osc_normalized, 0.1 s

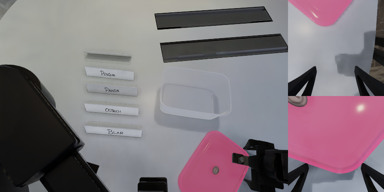R 250 -352 19, 3 3 -100, 97 -23 2, 95. L 170 -37 84, -1 -18 -98, -100 0 1, 69. Camera 271 2 562, 39 -2 -92, -1 -100 2

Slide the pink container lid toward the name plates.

[-0.018, 0.029, 0.000, -0.001, -0.007, -0.025, -0.89, 0.000, 0.000, 0.000, 0.000, 0.000, 0.000, -0.40]
